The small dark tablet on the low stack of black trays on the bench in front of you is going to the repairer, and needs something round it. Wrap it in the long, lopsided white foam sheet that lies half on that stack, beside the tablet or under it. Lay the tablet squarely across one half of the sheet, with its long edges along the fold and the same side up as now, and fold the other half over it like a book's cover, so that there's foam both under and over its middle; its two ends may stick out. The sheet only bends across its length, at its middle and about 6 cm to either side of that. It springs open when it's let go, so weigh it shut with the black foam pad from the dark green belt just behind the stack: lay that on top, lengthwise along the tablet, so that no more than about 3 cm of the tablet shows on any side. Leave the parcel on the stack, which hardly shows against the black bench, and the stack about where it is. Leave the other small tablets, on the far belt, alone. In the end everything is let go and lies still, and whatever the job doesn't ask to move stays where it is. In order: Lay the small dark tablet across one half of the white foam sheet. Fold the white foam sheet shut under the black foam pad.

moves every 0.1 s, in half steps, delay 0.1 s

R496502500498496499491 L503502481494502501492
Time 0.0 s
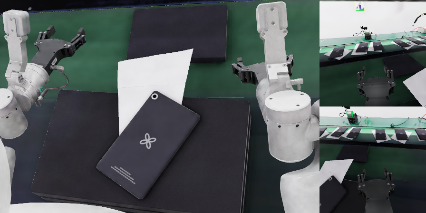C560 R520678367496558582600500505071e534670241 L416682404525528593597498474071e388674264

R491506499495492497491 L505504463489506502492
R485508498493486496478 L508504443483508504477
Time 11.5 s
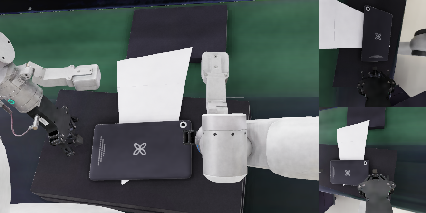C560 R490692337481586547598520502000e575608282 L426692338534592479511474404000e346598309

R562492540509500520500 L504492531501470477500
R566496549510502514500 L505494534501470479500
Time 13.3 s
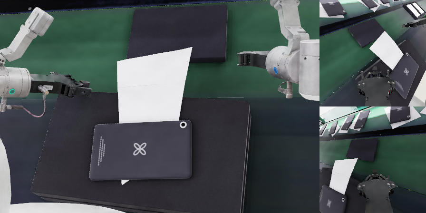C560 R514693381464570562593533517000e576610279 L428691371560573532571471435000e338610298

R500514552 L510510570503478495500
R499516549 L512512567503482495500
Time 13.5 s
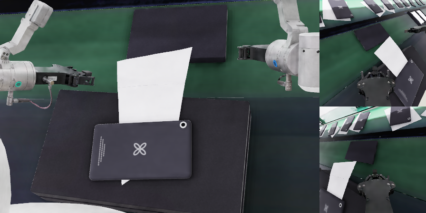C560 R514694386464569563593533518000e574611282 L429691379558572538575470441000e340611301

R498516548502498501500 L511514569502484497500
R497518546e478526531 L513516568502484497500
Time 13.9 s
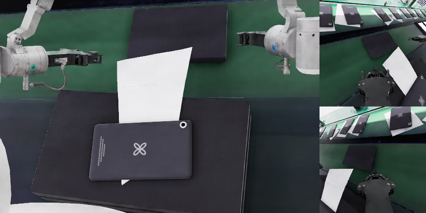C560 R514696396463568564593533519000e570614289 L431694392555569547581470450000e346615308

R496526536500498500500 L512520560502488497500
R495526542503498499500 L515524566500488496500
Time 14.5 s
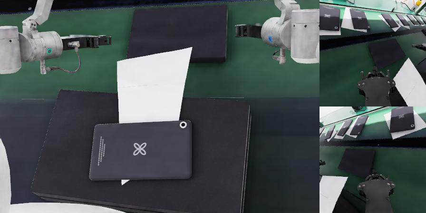C560 R514702405463567564592533519000e563619296 L433699408552567553585468457000e356622315

R496518517 L512524534
R496516514 L510518525500498500500
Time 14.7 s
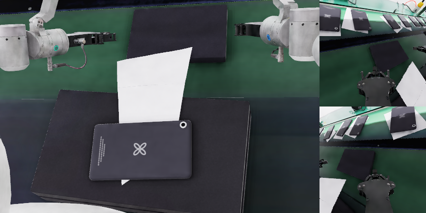C560 R514704407463567564592533520000e561620298 L435702412551567554585468459000e360624318

R496514509 L507516519500498500500
R497512505 L507514514
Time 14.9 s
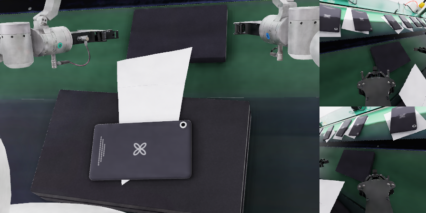C560 R514705409463567564592533520000e560621299 L435703415550567555586468460000e362625319

R497510505 L507512512498498499500
R497510505 L508512510e513516501
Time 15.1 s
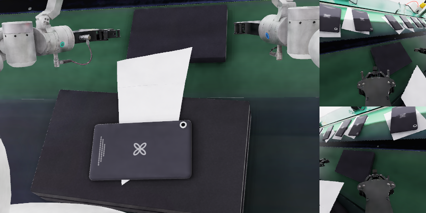C560 R514705410463567564592533519000e559621300 L436705416550567555586468460000e364626320

R498510503 L506512509e513516501
R498510503 L507512507
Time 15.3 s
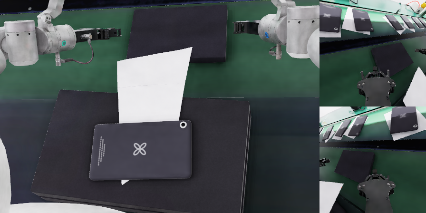C560 R513706411463567564592533520000e558621300 L436706417550567555586468461000e365627320

R496510502 L506510509501498498500
R496508500 L506508506
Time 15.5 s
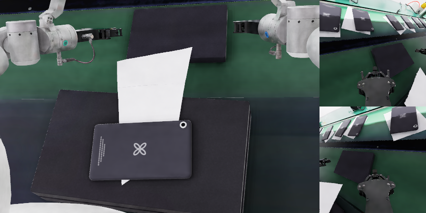C560 R513706411463567564593533519000e558622301 L436706418550567555586468461000e367628320

R498506499 L504504500
R499506497
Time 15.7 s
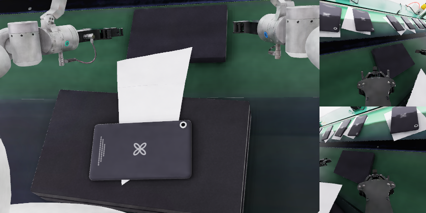C560 R513706411463567564592533520000e557622301 L437707419550566556586467461000e367628321

R499506497
R498504499
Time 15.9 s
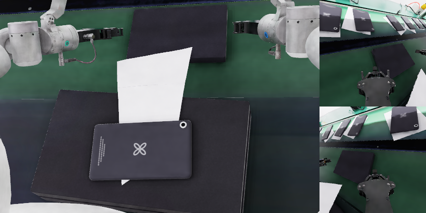C560 R513707411463567564593533520000e557622301 L437707419550566556586467461000e367628321

hold
hold
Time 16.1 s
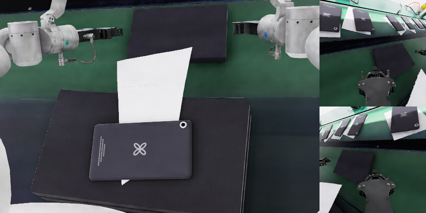C560 R513707411463567564593532520000e557622301 L437707419550566556586467461000e367628321

hold
hold
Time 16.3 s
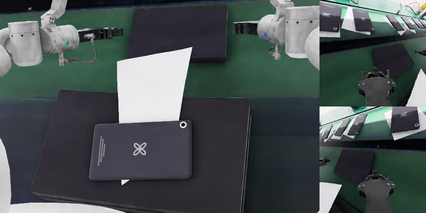C560 R513707411463567564593532520000e557622301 L437707419550566556586467461000e368629321

hold
R496514507 L505516508
R491528513502500501500 L507530514499502502500
R484534514 L511536512
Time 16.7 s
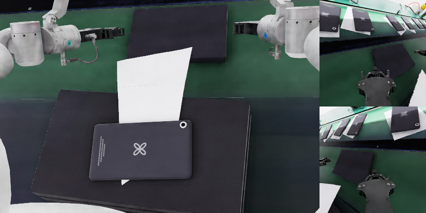C560 R513709412463567564592533520000e556623302 L438709420551566555586467461000e370629321

R482534510 L512534508
R479526508 L515528502
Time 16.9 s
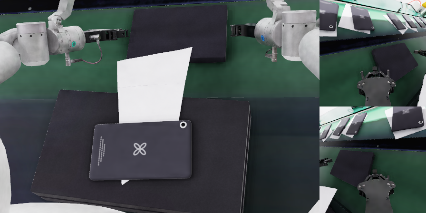C560 R511712413463567564592533520000e553626304 L439712421550567555586467461000e373631322

R480522506 L513524501
R483512504 L512512500
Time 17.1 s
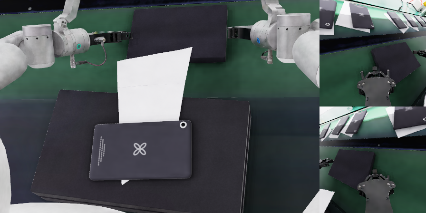C560 R509715414463567564592533520000e550627305 L441715421550567555586467461000e376632323

R487504501 L510506499
R491498504 L507502500
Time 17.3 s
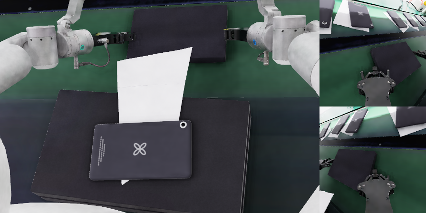C560 R508716414462567564592533520000e549628305 L442716421550567555586467461000e377633323

R489498502 L508500498
R486498503 L510500499
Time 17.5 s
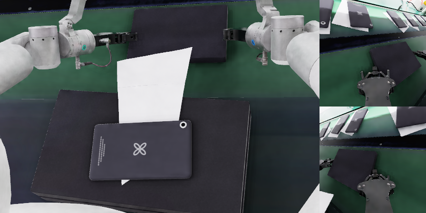C560 R507716414463567564592532520000e549628306 L443716421550567555586468461000e378633323

R485496502 L513500499
R480496501 L515500498
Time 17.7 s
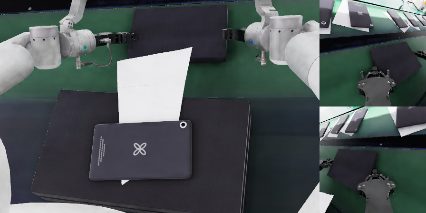C560 R507716415463567564593532519000e548628306 L443716421549567555587468461000e378633323

R476496501 L519498496
R477482499 L519486493
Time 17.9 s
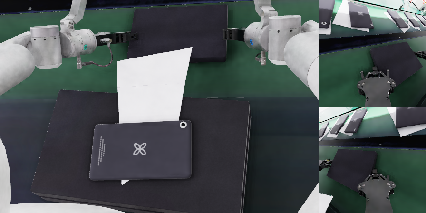C560 R507716415464567565593531519000e548628306 L443716422549567556587469462000e378633323

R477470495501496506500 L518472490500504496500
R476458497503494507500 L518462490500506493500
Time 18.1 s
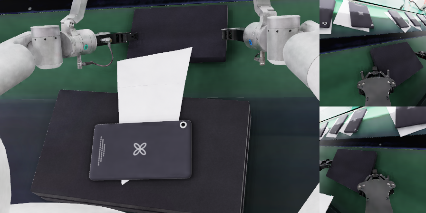C560 R507715414465568565593531519000e549628305 L443715421548568556587469462000e378633323

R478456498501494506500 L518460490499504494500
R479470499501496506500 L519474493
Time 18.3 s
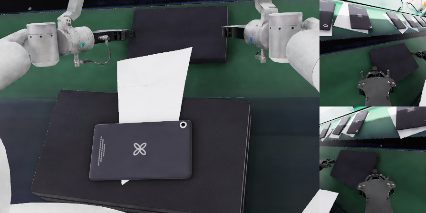C560 R505712414462567564592532521000e551626305 L445712420551567555586467461000e376632323

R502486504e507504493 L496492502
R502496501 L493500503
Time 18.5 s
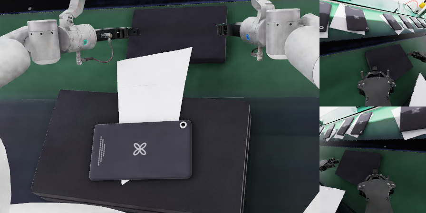C560 R504709414461566564592533522000e552625305 L447710420552566554585466460000e375631323

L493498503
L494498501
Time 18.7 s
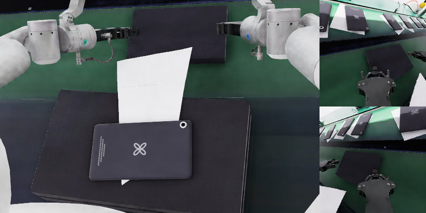C560 R504709414460566564592534522000e552626304 L447710420552566554585466460000e375631323

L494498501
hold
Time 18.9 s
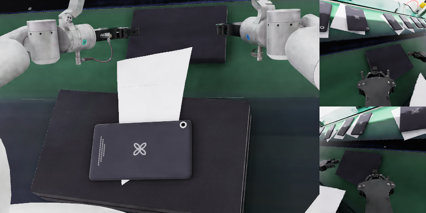C560 R504710414461566564592534522000e552626304 L446710420552566554585466460000e375631323

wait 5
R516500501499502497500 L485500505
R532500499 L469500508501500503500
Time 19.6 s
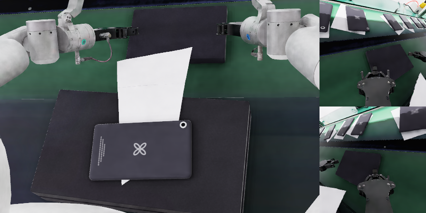C560 R504709414461566564592534521000e552626304 L446709420552566554585466460000e374631323

R534512498499504497500 L462514511
R533526497499506494500 L469526508501496506500
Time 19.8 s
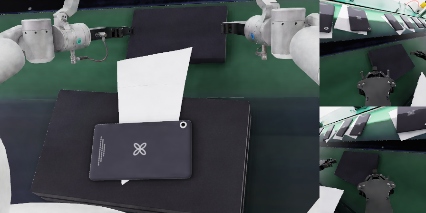C560 R507709414462566565592533520000e553626303 L442710421551567554586467460000e374630323

R514534497499504494500 L487532501500496504500
R497532498 L508530495
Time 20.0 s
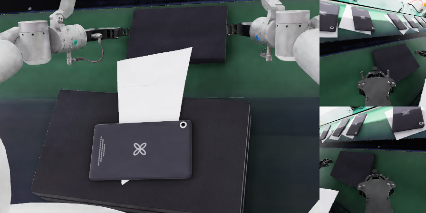C560 R510712414465567566593531518000e553627303 L439712422549567556587469462000e374631323

R485524498 L515522495501500503500
R484518499498500499500 L518518495
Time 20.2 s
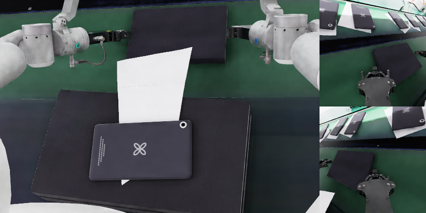C560 R510714414465567566593531518000e551628304 L440714422548568556587469462000e376632323

R484510499 L519510496
R484506499 L517506496
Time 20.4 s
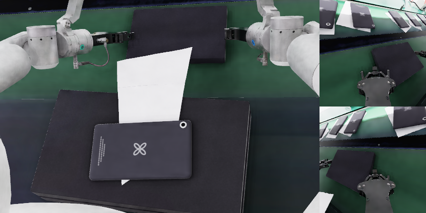C560 R508715414466567565594530518000e550629304 L441716421548568556587470462000e377633323

R484504499 L514502497
R481502500 L517502496
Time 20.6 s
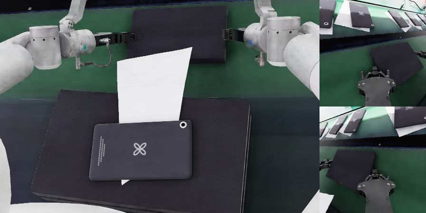C560 R507716414466568565594530517000e550629305 L442716421547568556588470462000e377633323

R483502501 L519502496
R478502500 L522502495
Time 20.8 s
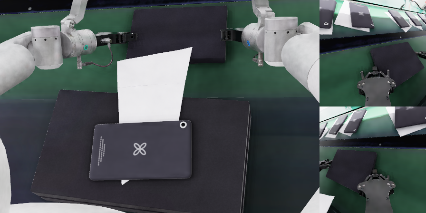C560 R507716414467568566594530517000e549629305 L443716421547568556588471462000e378633323

R478500498 L523502493
R478500498 L521500492
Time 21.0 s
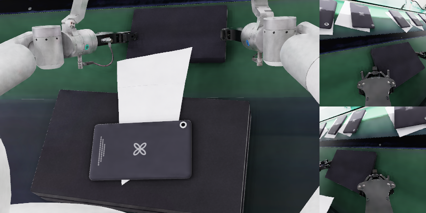C560 R507716415468568566594529516000e549629305 L443716422546568557588471463000e378633323

R479500496 L521500492
R479500496 L521500492
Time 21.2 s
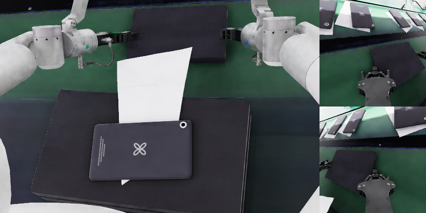C560 R507716415468568566594529516000e549629305 L443716422546568557588471463000e378633323

R479500496 L523500491
R479500496 L521500490
R479500496 L521500490
R479500496 L520500491
R479500496 L520500491
R479500496 L520500491
R479500496 L520500491
R479500496 L520500491
R479500496 L520500491
R480486494 L521488490
R479474492 L520474487498504496500
R480462494501496506500 L519462489499504494500
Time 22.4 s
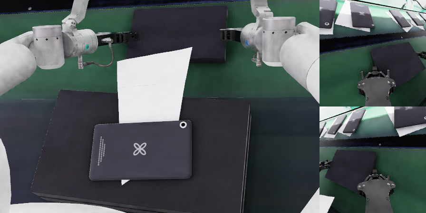C560 R507715414468568566594529516000e550628305 L443715421546569556589471463000e377633323

R479458496501494506500 L520458491500504493500
R481474497501496503500 L521474492500506496500
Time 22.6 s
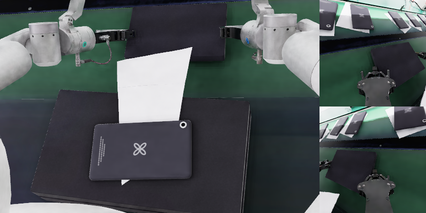C560 R507712413467568566594530516000e552627304 L443712421546569556588471463000e375631323

R479486499 L520488494
R479494499 L520494491
